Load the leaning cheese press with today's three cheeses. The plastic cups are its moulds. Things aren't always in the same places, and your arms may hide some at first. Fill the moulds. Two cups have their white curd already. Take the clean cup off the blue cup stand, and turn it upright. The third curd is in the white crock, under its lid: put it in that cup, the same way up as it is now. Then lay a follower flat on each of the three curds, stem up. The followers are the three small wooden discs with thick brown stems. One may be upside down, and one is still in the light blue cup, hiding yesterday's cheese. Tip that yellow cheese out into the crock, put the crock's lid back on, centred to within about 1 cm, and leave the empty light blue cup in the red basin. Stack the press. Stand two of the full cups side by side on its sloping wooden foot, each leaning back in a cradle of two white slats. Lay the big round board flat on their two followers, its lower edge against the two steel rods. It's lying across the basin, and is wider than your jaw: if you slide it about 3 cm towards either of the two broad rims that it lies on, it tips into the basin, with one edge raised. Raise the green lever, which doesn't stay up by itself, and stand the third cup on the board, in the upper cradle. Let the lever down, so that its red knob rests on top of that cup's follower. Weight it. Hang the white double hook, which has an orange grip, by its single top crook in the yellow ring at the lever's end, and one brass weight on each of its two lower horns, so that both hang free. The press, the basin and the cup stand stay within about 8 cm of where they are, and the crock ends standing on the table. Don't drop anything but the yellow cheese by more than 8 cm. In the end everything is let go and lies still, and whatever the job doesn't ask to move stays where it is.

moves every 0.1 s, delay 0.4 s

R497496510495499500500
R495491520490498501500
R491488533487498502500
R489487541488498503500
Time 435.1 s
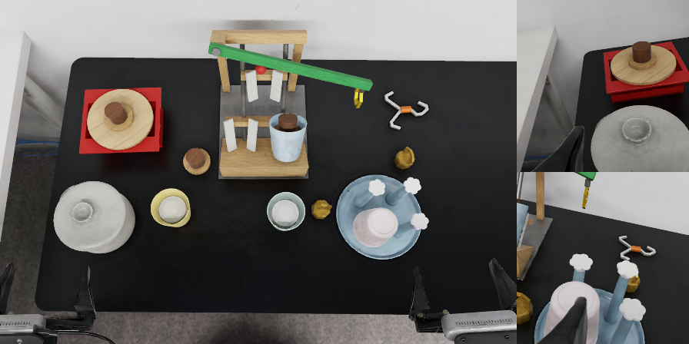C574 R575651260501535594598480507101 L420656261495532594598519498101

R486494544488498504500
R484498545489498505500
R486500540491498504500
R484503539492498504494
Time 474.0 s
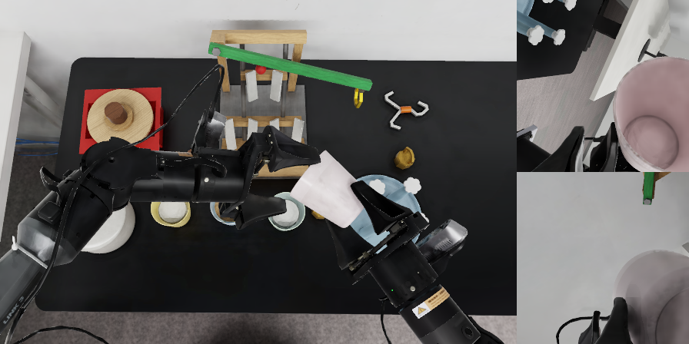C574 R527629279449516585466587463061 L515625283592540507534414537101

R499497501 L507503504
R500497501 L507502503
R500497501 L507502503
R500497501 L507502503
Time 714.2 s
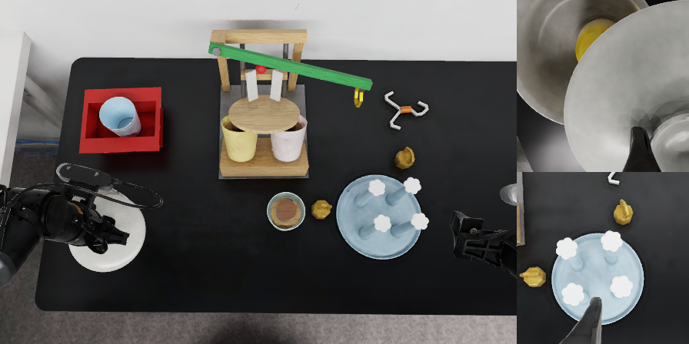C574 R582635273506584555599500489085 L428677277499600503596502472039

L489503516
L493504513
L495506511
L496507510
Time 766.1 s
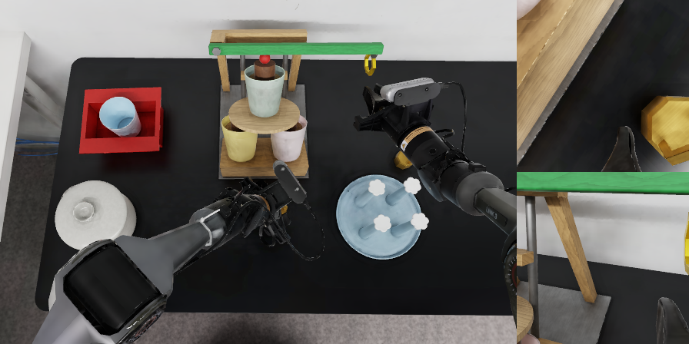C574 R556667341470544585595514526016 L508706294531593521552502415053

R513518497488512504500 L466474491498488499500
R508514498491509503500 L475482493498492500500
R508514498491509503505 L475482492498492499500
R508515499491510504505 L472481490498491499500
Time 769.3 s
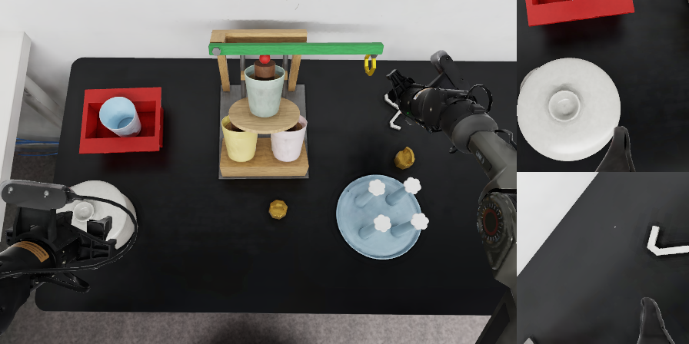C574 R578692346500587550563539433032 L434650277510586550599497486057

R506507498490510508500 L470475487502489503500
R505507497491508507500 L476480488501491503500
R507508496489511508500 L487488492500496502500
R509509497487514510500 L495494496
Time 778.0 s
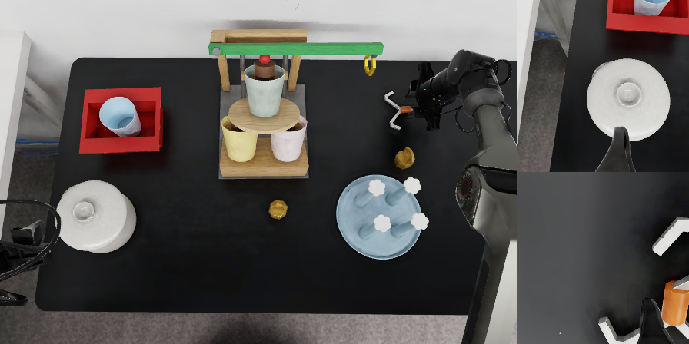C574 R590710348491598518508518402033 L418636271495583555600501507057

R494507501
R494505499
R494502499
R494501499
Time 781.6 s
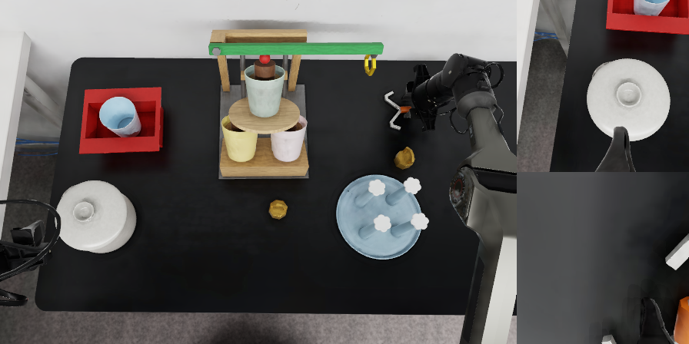C574 R589714350491598518509519402033 L418636271495583555600501507057

R498501497
R498501497
R498501497
R498501497
R498501497
R498501497
R498501497
R498501497
R498502497
R498502497
R498501497
R498501497
R498501497
R498501497
R498501497
R498501497
R498501497
R499501498
R499501498
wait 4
R500501499500501500467
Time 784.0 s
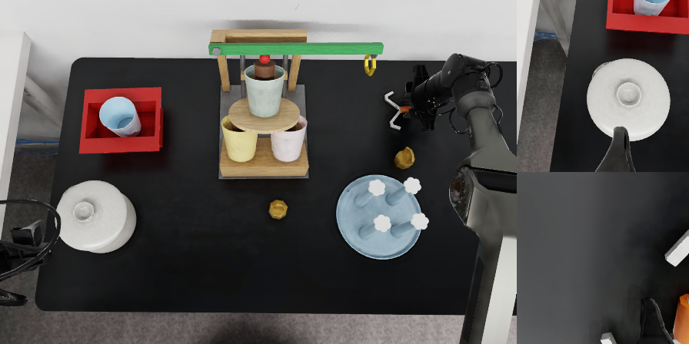C574 R589714350491598518509519402033 L418636271495583555600501507057

R500501500500501500467
R500500501500501500481
R501499502501500500487
R501499502501500500487
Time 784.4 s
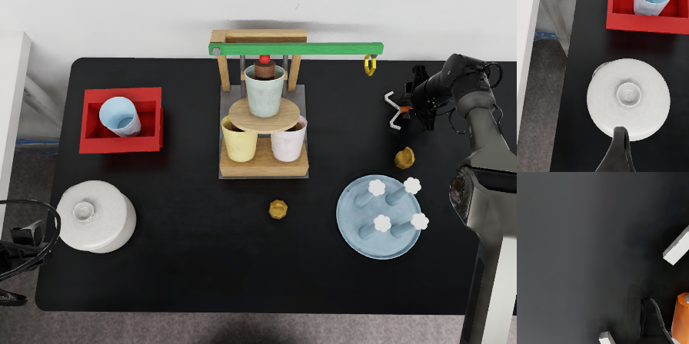C574 R589714349491598518509518402033 L418636271495583555600501507057

R501499502501500500487
hold
hold
R501486502501499499490
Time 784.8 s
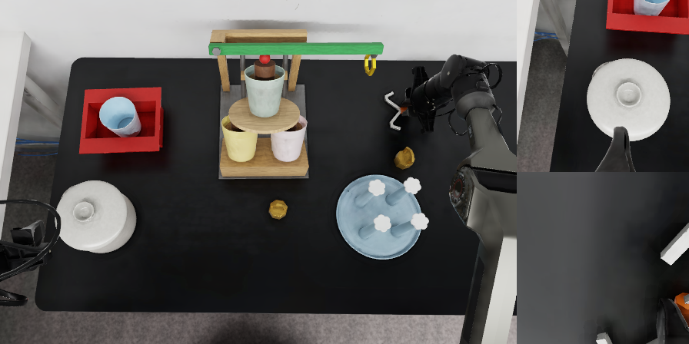C574 R589714349491598517508518402014 L418636271495583555600501507057

R501473502502498498490
R502469503505494495490
R502468506509490492490
R503476509512486489490
R503483512515483487490
R502486513517482486490
R501486514518482486490
R500484514518482486490
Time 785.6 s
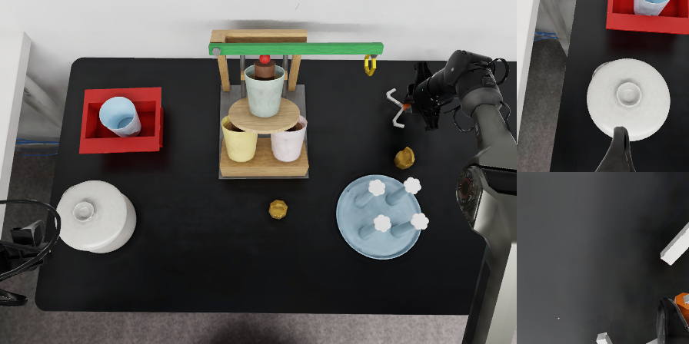C574 R588707348493598520514520403014 L418636271495583555600501507057

R499483515519482486490
R498481514519482486490
R497481514519482486490
R496479513519482486490
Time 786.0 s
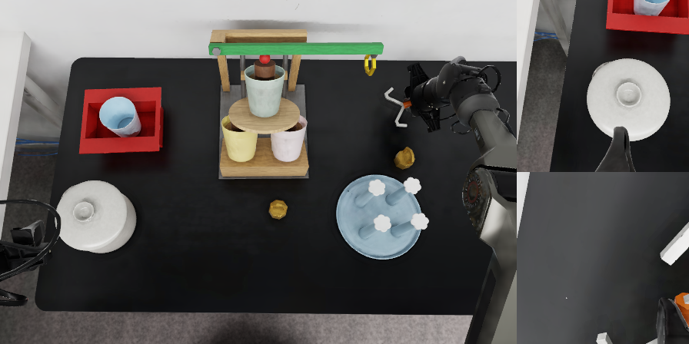C574 R588706349500595532534531411014 L418636271495583555600501507057

R495478513520482486490
R494476512520483486490
R493475511520484485490
R492473510520485486490
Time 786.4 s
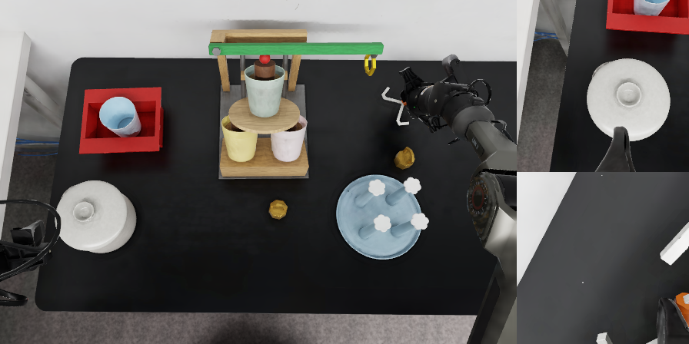C574 R587704351504589546551538423014 L418636271495583555600501507057

R491472510520484485490
R490471509520484485490
R489470508520484484490
R488469507520484484490
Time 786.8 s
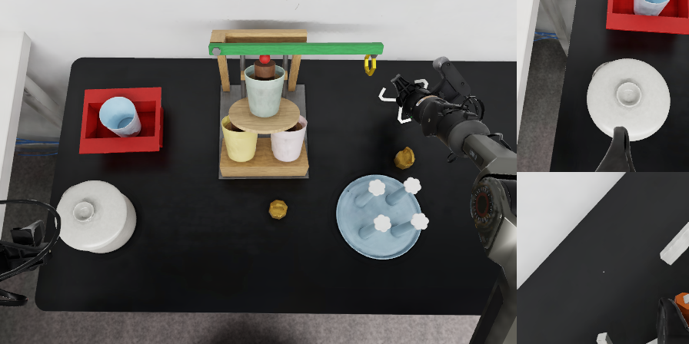C574 R586701352505579561569541440014 L418636271495583555600501507057

R487469506520484484490
R485468505520484483490
R483467504520484483490
R481467503520484483490
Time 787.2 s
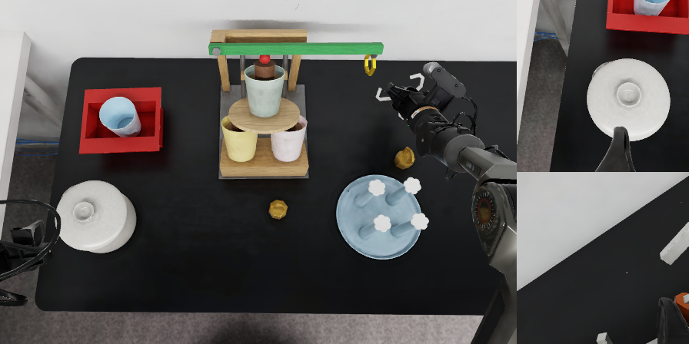C574 R583696353505566575584538461014 L418636271495583555600501507057

R480467502520484484490
R478467501520485484490
R477467500520485484490
R479470502517487487490
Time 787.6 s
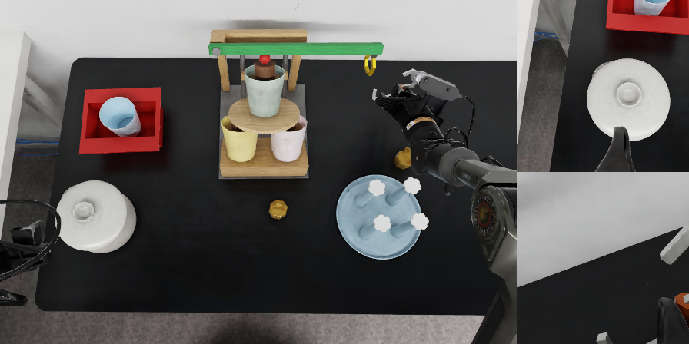C574 R579690352501552585594529481014 L418636271495583555600501507057

R483474503514490490490
R486478504511492493490
R488480504510493494490
R489481504510494495490
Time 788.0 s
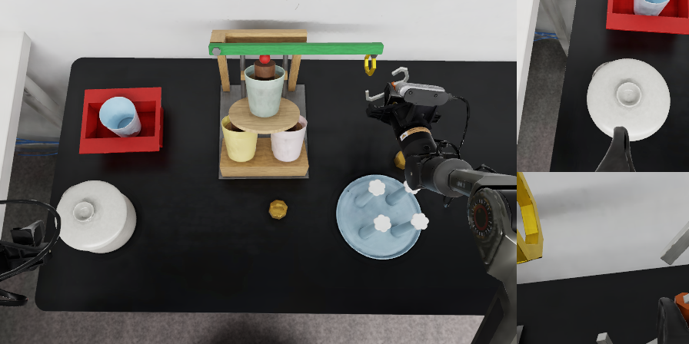C574 R573684351495539592599515500014 L418636271495583555600501507057

R488482504510494495490
R490484503509495495490
R493487503507496497490
R495490503505497498490
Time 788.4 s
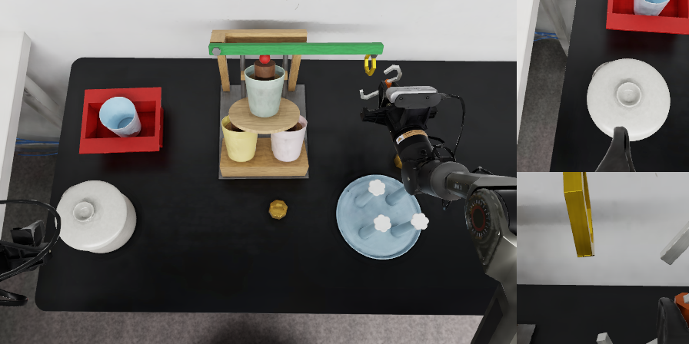C574 R569681351490533594599508507014 L418636271495583555600501507057

R497491503504498499490
R497491503504498499490
R497491503504498499490
R497491503504498499490
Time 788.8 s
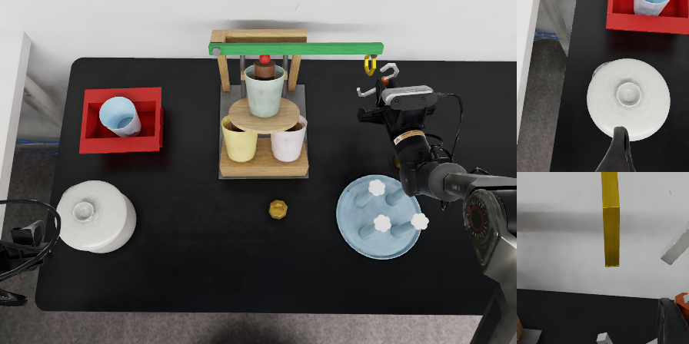C574 R567678352488528595599504512014 L418636271495583555600501507057

R498491503504498499490
R498491503504498499490
R498492503504499499490
R498492503503499499490
R499492503503499499490
R500493503503499499490
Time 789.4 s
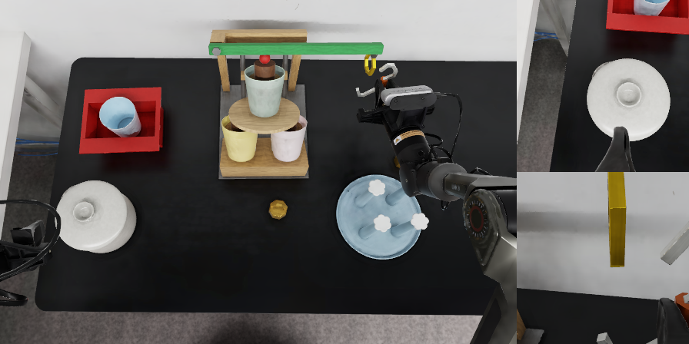C574 R566678352487528595599503513014 L418636271495583555600501507057

R500493503503499500490
R499493503503499500490
R499493503503499500490
R499493503503500500490
R499493503
R499493503
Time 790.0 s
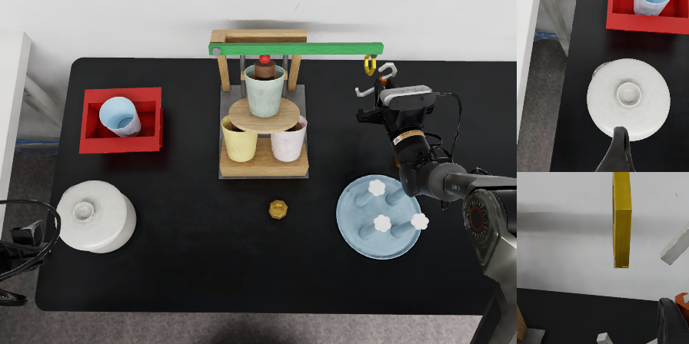C574 R566678352486527595599503514014 L418636271495583555600501507057

R500493503
R500493503503500500490
R500493503503500499490
R500493503503500500490
R500493503
R500493503
R500493503
R500493503
R500493503
R500494503
R500494503
R500494503
R500494503
R500494503
R500494503
R500494502
R500495502
R500496502
R500497502
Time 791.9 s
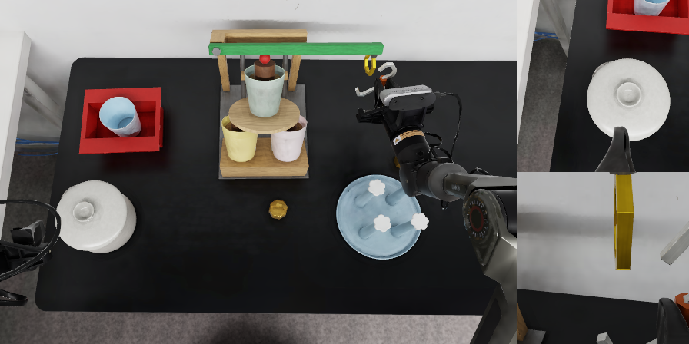C574 R566677352486527595599502514014 L418636271495583555600501507057

R500497502
R500497502
R500497502
R500497502
R500497501
R500498501
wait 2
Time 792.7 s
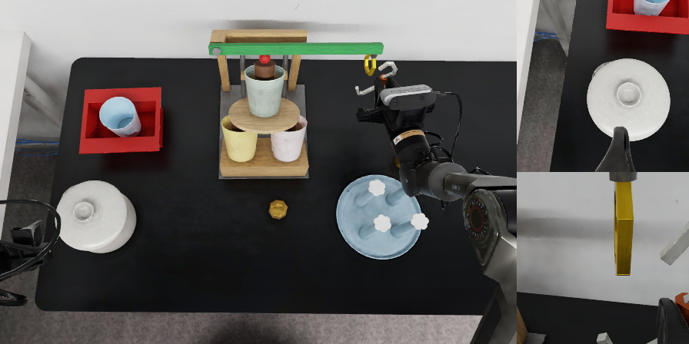C574 R566677352486526596599502514014 L418636271495583555600501507057

R497499501500502500490
R494498502499504501490
R491498502499504501490
R490499502498503500490
R490501501
R490502500
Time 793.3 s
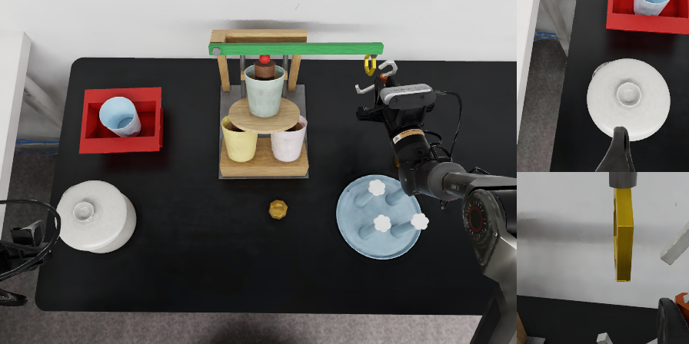C574 R565676352487525596599503513014 L418636271495583555600501507057

R490502500
R489501500
R490502500
R490503500
